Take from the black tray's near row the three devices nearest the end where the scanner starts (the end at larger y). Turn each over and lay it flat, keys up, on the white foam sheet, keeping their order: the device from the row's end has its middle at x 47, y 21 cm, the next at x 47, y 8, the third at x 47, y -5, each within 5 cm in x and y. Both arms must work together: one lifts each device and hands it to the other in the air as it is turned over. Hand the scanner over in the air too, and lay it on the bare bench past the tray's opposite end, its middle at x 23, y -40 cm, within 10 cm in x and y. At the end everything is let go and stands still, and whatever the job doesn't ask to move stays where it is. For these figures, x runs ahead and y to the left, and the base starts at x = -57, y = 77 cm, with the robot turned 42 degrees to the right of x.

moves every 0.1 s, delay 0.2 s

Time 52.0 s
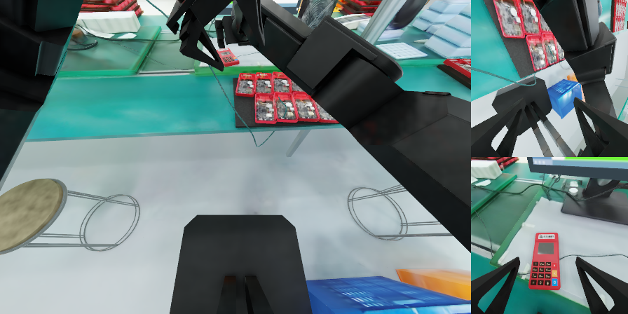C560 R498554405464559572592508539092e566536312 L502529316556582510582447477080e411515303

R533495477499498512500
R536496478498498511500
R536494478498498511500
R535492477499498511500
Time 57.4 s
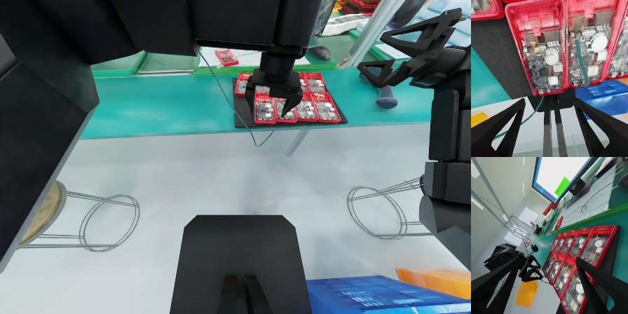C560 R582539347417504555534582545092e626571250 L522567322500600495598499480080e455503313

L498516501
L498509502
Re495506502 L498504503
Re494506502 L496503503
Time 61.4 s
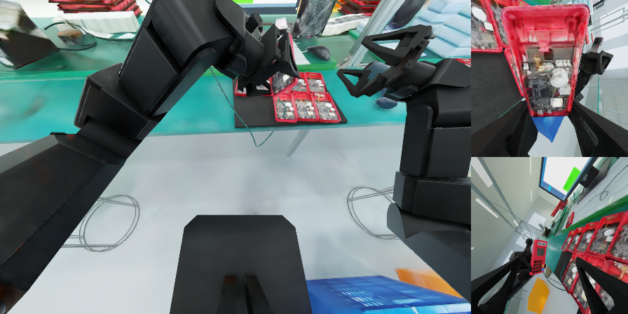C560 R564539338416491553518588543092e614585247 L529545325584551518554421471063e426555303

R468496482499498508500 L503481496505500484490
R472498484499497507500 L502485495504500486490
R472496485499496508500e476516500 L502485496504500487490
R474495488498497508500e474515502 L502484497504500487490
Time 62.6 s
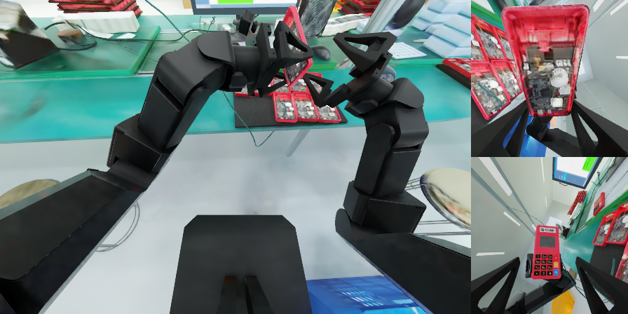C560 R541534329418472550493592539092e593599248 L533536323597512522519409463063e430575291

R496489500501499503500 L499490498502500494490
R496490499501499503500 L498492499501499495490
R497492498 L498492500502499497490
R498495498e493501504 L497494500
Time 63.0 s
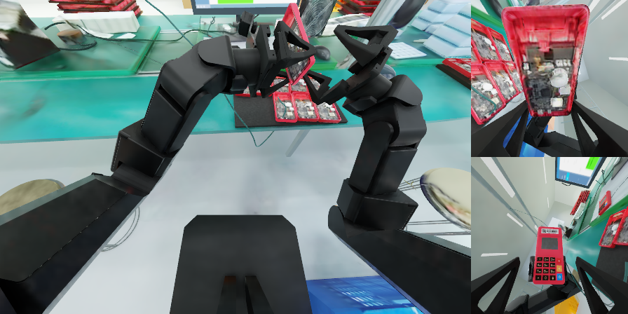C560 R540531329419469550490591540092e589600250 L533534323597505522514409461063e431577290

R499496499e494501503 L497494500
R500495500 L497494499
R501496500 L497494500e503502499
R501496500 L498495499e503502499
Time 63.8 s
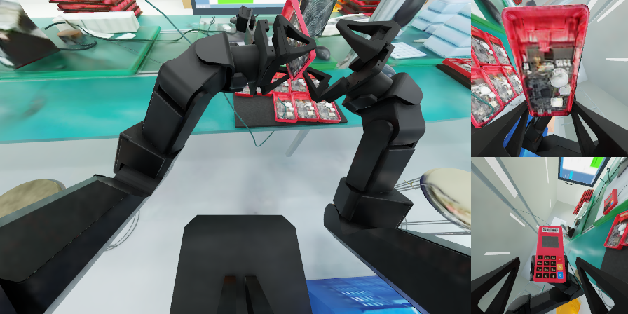C560 R540530328419468548488591541092e587600252 L533533323597503523513410459063e432578289

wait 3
R492497505
R484495509498500501500
R472493514498499501500
R464493516498497502500
R473496511498497502500
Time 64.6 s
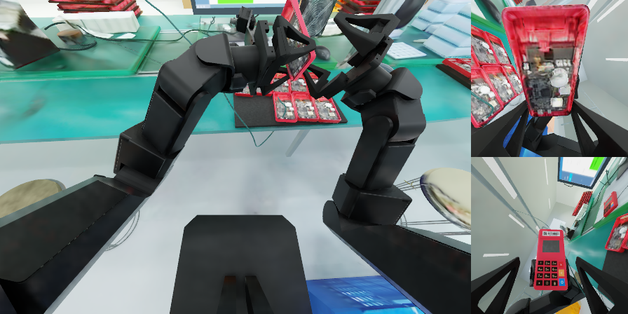C560 R536528331420468550489591541092e586599256 L533533323597503523513410459063e432579289

R480498511
R480501512497499500500
R482500508498498500500
R490501504
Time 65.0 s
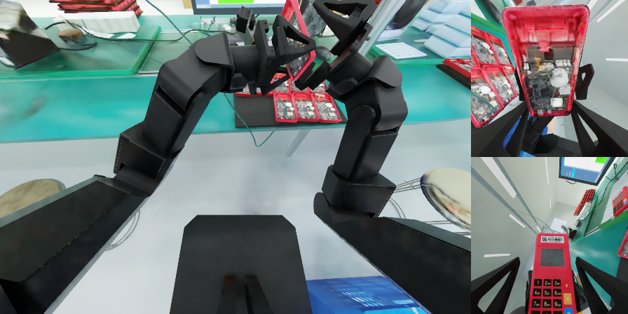C560 R528525335419468549487591539092e581598262 L533533323597503523513410459063e432579289

R496504503
R497504503
R497504503498500500460
R497504502498500500460
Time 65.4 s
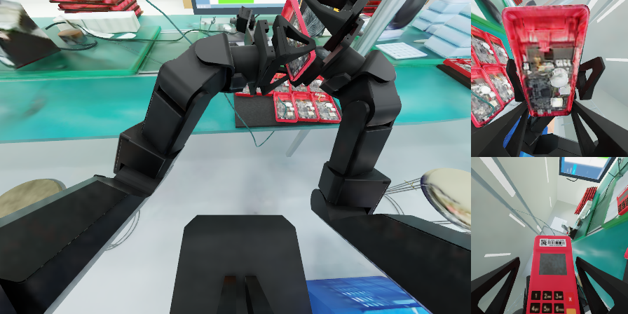C560 R526524336419468548487591539092e580597264 L533533323597503523513410459063e432579289

R497503501499499500462
R498500500500499501478
R498501500500499501478
R498501499500499501478
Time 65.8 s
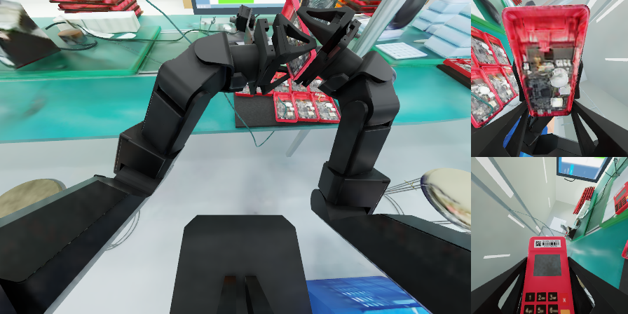C560 R526525337419469549487592538063e580597264 L533532323597503524512410459063e432579289

R498501499 L501501500499500500525
R498500499 L501501500499500500525
L501500500499501500521
hold
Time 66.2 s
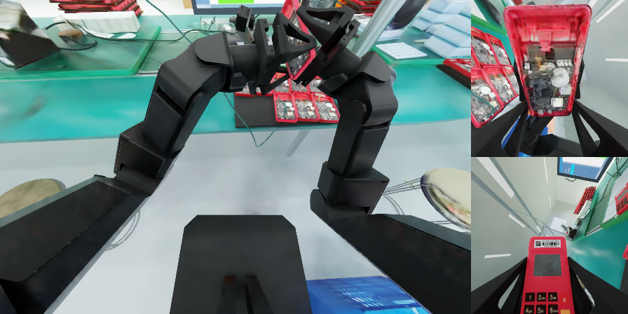C560 R525525337419468548487592538063e579598264 L533532323597503524513410459083e432579289

hold
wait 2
R504500506500501496490 L492500499
R507499513500502492490 L484500497
R508499525501504485490 L475499496500499503493
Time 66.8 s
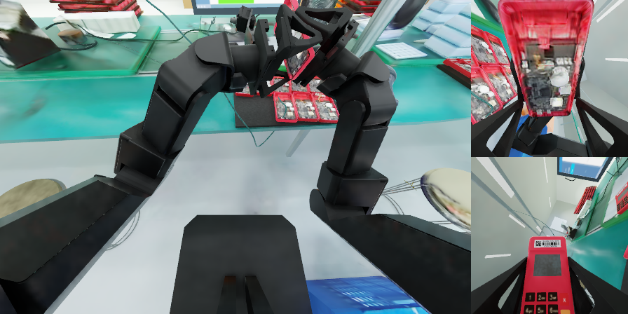C560 R525526337418468548487592538063e581596266 L533532322598503522512409460087e431579289

R511500536502506480490 L470499494500499506493
R508504539502506480490e527468530 L471495494501499508500
R505507540501506480490e521469528 L474491494501499510500
R500509539500505481490 L478488495501500512500
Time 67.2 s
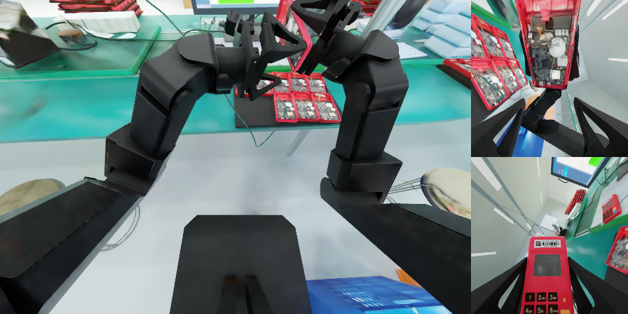C560 R526526347416486552509591540063e587588274 L524535320597511521518408465080e425576288

R499508540501505480490 L480489496501500513500
R499509540501505480490 L483491497500500514500e489467517
R500511540501506480490 L485493496499500515500e491465517
R501512539501506480490 L486491497500500515500
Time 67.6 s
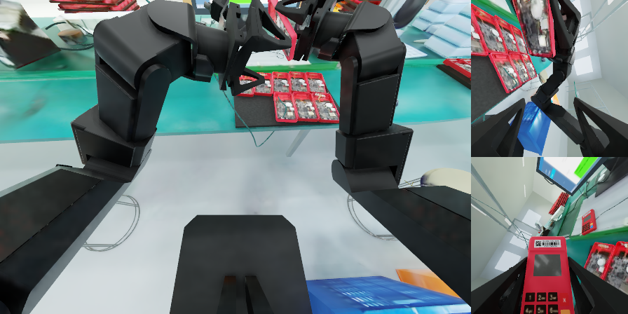C560 R522529361417507556534585540063e592576285 L517533319593531519535412469080e419565294

R503512539501506479490 L485492497500501516500
R505514539501506479490 L485496498499500516500
R506515539501507480490 L485497498498500516500
R508518539500507480490 L485497499498500517500
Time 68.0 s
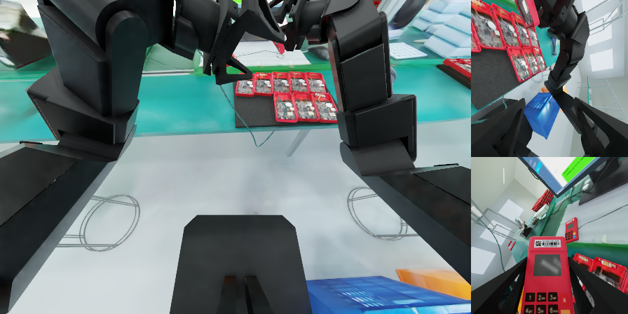C560 R519534375425527560558571540063e593564294 L512530317585550517552420471080e416549300

R507519537500506481490 L484496502498499517500
R506518537501506481490e489475517 L484496501498499516500e493455505
R504519536501506481490 L483498501497499516500e494457502
R497519534500505482490 L484497501498499516500
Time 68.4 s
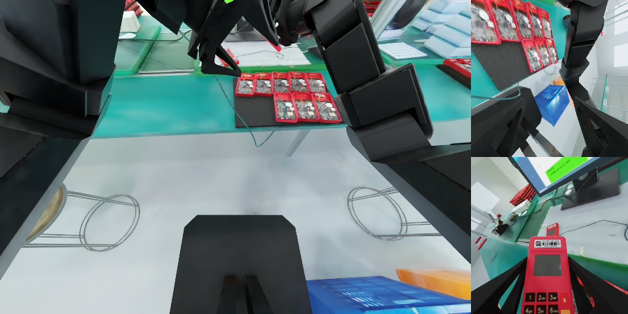C560 R521541389441545567578551535063e590553301 L508530315572569512569433474080e413531303

R498517534501505481490 L483497502498498517500
R502516536501505481490 L488497503499498510500
R504517536501506481490 L493498504500498503500
R504519535501506482490 L495502502
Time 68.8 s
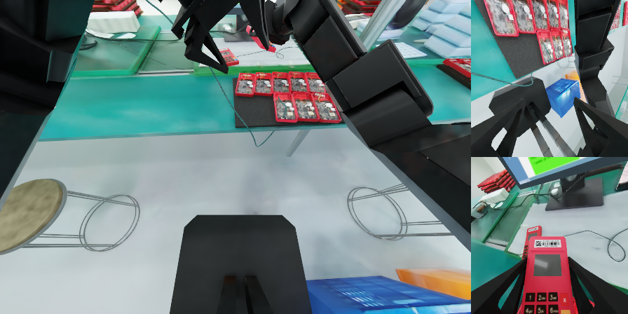C560 R519549401457557570590529532063e582544307 L504528315557581510581447475080e412517304

R503520533501505483490 L495502502
R505522530500505486490 L496502502
R507523528500505489490 L495502502
R509524524500505492490 L497502501
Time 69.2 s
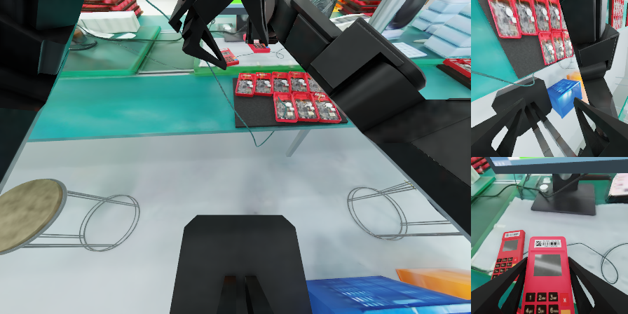C560 R517558413473564572596507529063e571535312 L503528315557581510581446475080e412515304

R510525520499504495490 L498502500
R510519513499503497490
R512514509499503498490
R511505506
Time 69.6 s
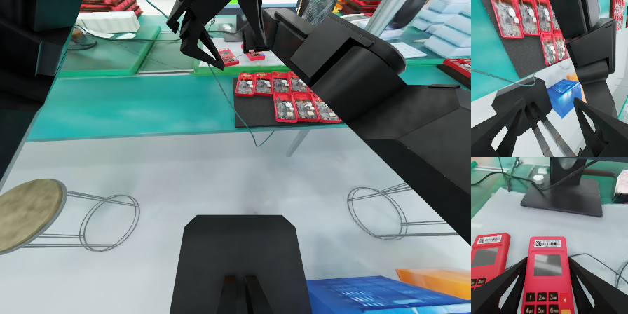C560 R516568419479565573597502526063e560531314 L502529316557582510581446476080e411515303

R509502503500503498490
R509502502500502498522
R507501502500501498522
R508501502500501499519
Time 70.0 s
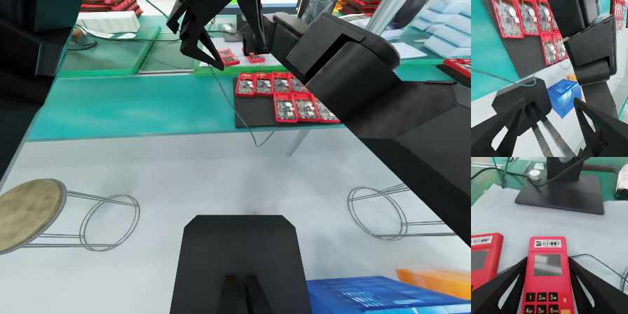C560 R517568421480565573597501526065e557530314 L502529316557582510581446477080e411515303

R508501502
R507501501
R507501501
R504501501
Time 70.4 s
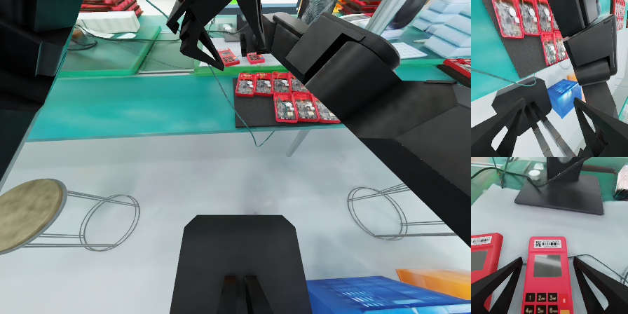C560 R517568421480565573597501526083e557530314 L502529316557582510581446477080e411515303

R503493498
R504485496
R508474489501499503500
R512468483502498505500
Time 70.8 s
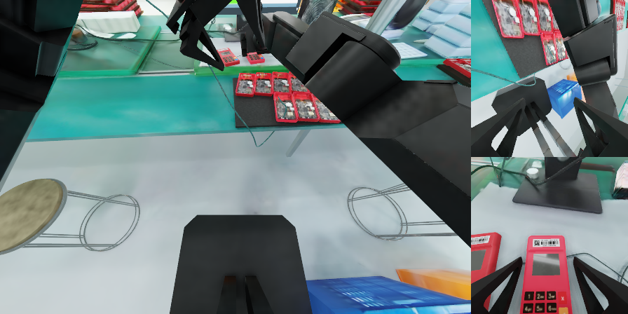C560 R518567420481566572597500524084e560530314 L502529316557582510581446477080e411515303

R506477486503497505500
R505484482502496508509
R507486474500496512509
R509486477501496510505e533524487
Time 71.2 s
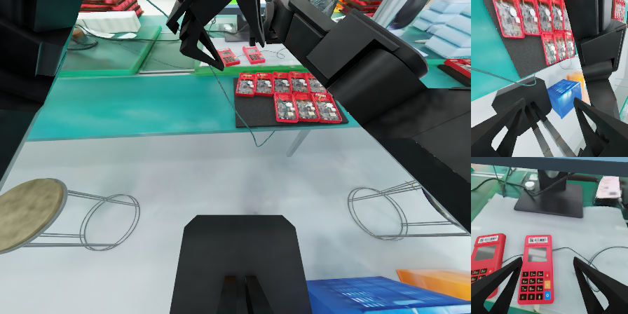C560 R524558415479565573597505524087e573534312 L502529316557582510581446477080e411515303

R518487478501497510500e533525485
R517487475502497513500
R518489472502496514500
R524491472501497513500
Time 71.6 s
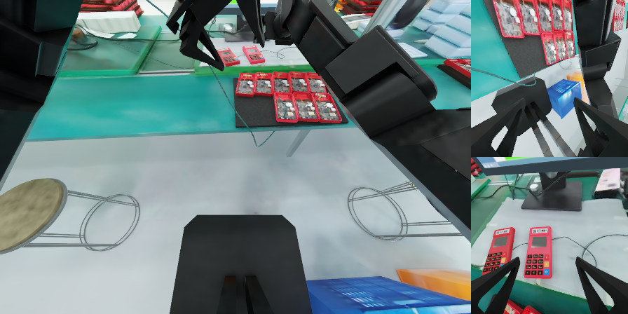C560 R529554406466561572594519528092e584542307 L502529316557582510581446477080e411515303

R522488470501497513500
R521487470502497513500
R522488470502497513500 L505505502499500503500
R523489469501497513500 L510510504499500505500
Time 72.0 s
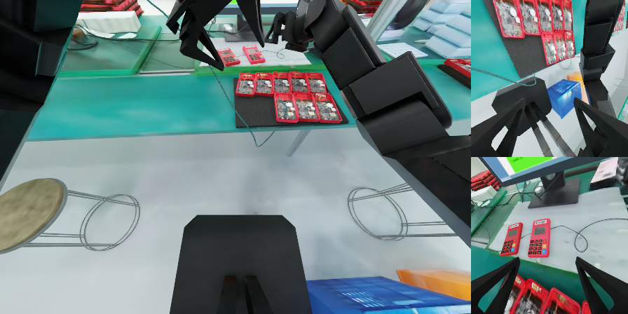C560 R539552396455554571589535530092e597551298 L502529316557582510581446477080e412515304

R524489470501497513500 L513510506499500506500
R524489470502497513500 L520513508499501509500
R525489469502497513500 L525517511499501511500
R525490469501497512500e517521471 L526520511498501512500
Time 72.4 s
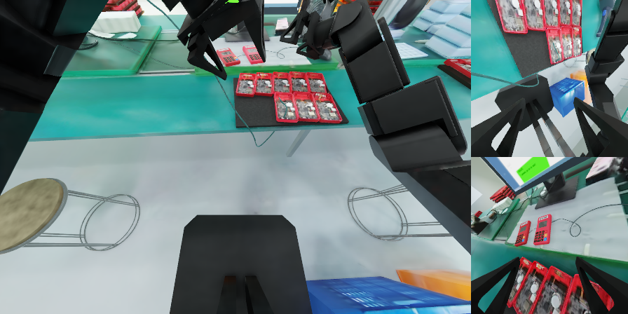C560 R548550386443545569580551533092e606558288 L505535317549587507586454479080e417513306

R525489470501498511500e515520471 L527520511498500512500
R523486469502498513500 L527519512498499512500
R524488469502497512500 L527518511498500511500
R527489469502498512500 L527518510499500512500
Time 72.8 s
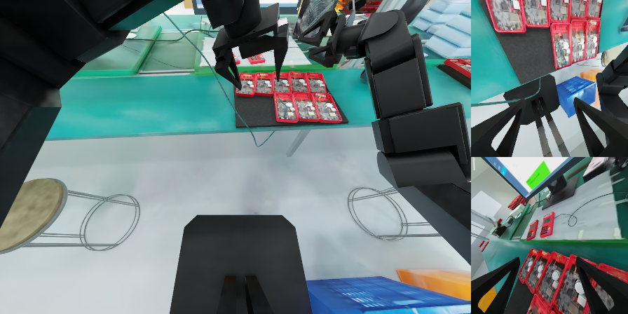C560 R557547376434535566568565534092e612566278 L515546320533594502592468480080e430508310

R527490470502498512500 L528517509499500513500
R524489469502498511500 L530516507499500512500
R525489470501498511500 L529515506499500511500
R525488469502498511500 L527516505499500510500
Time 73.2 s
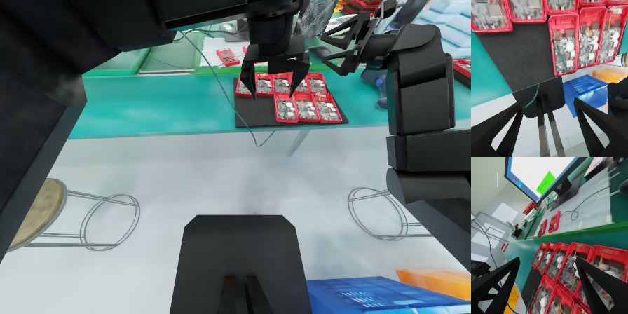C560 R567545365427522565554576536092e617571267 L525554322517599498596483480080e448503313

R524490472502499510500 L524513505500499509500
R515493480501499506500e502509483 L516506504501499506500e530487495
R511492483501499504500e500508487 L511504505501500504500e519490496
R510489483502498506500 L508502506502500503500
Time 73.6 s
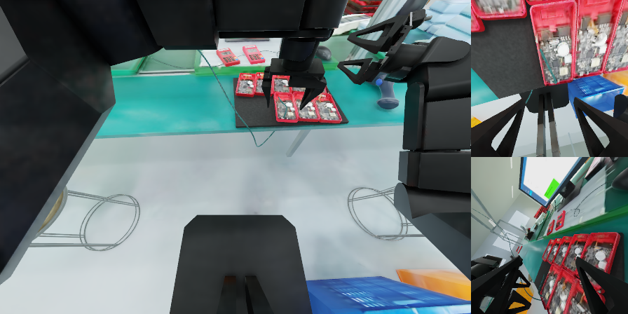C560 R576543356423512563543583537092e619575258 L534562322505600493598494480080e462501313

R509493482502498506500 L508506502
R507496486501499504500 L508506500501500502500
R504494487501498504500 L507506500
R504492488502499503500 L507505500
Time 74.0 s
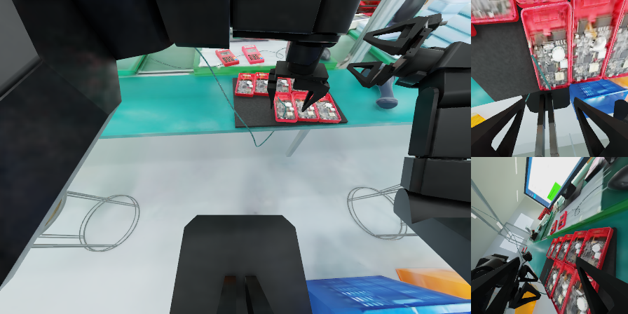C560 R580542352422506562536585537092e619577254 L535563323502600494598497480080e467500312

R504494489502499503500 L506504499500501501500
R504495488502499503500 L505504500
R504495489 L506504500
R503494489501499502500 L506504500501500501500
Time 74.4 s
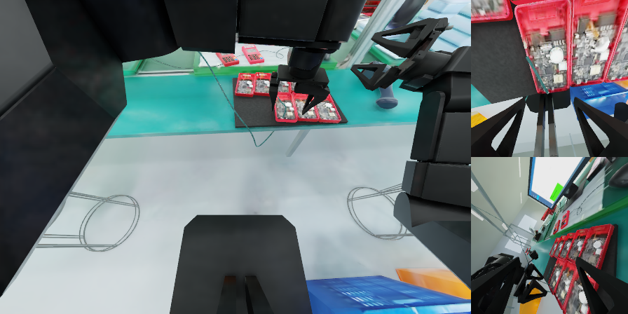C560 R582541350421502562532587538092e619578252 L536565323500600494598498480080e469501312

R500494492 L505503499
R500494494 L505501500
R500495494 L503499500
R499495494 L503499500
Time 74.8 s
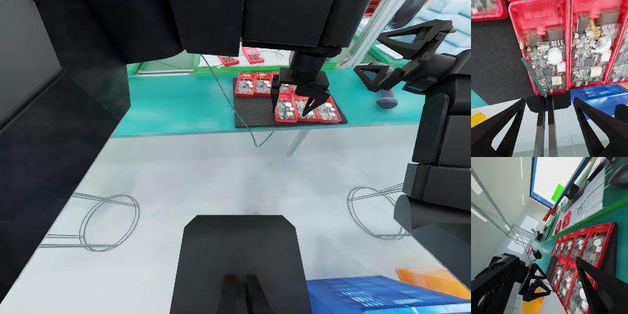C560 R582540348421501561530587538092e619579250 L537567323500600494598499480080e470501312

R499495494 L503500500
R500495494 L503499500
R500497496 L503500499
R501498498 L502500500
hold
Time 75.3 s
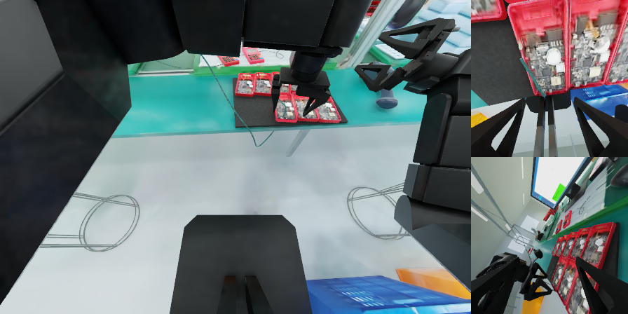C560 R582540347421500561530587539092e619579250 L538566323500600494598499480080e471501312

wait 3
L499507500
L498514499
L498519498
L498518499
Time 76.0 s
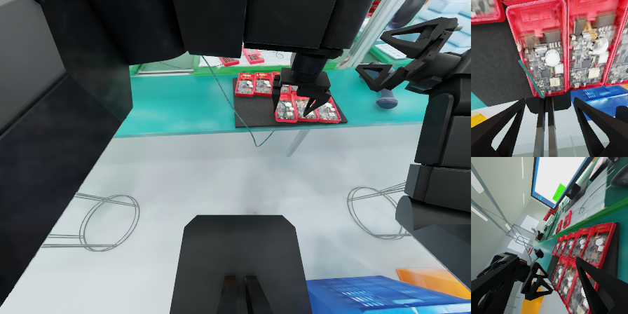C560 R582539347421500561530587539092e620579250 L538569323500600495598499480080e471502312

L499510501
L498509501
L496509501
L494509501
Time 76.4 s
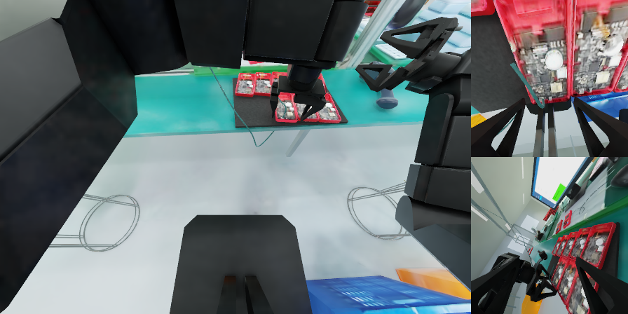C560 R582539347421500561530587539092e620579250 L538571323500600495598499480080e471505313

L490509501
L487509500
L484509499
L481509500
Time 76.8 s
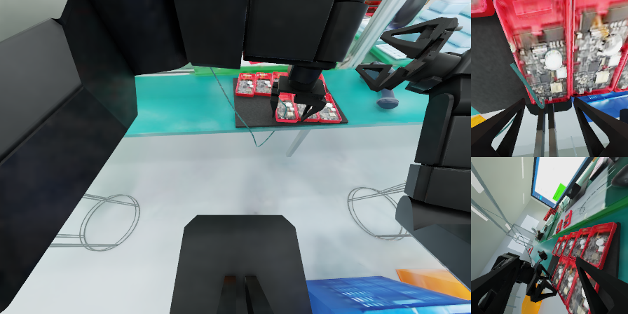C560 R582539347421500561530587539092e620579250 L538571323500600496598499478080e470506313

L487504502499500501495
L494499502500500500495
L498499505
L500498509
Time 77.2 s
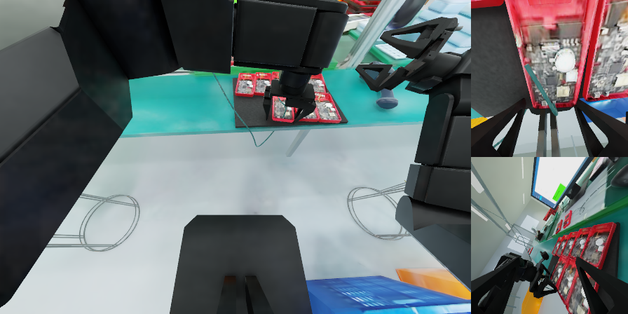C560 R582539347421500561530587539092e620579250 L534574323499600494598500480075e467507313

L502498513
L504498515
L502498514
L502498508
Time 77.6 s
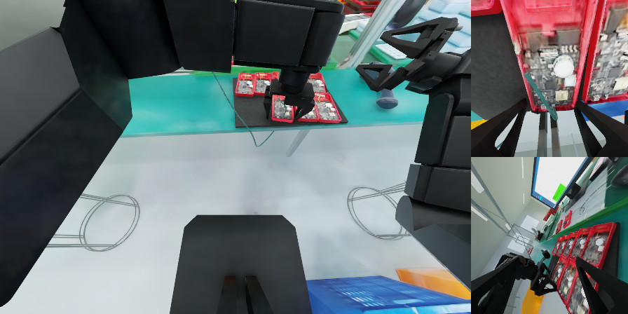C560 R582539347421500561530587539092e620579250 L534574326500600492598499479075e468507313

L501498503501500500465
L500498501501500500465
L500487499506500499477
L501476497511501498478
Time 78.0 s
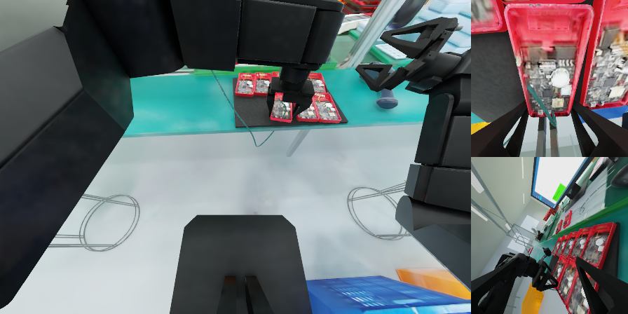C560 R582539347421500561530587539092e620579250 L535574328500600493598499480063e469506313

L501475510508503498478
L501479526504503497490
L496487530503498499490
L494490533502496499490
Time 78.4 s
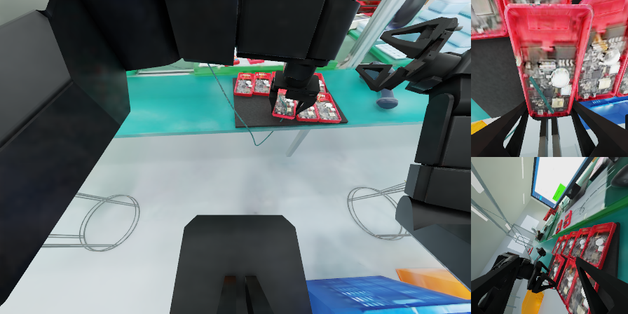C560 R582539347421500561530587539092e620579250 L536569330502600503597499476063e469503313

L494491537502498498490
L493490534502497498490
L492487529502497495490
L493485529503499492490
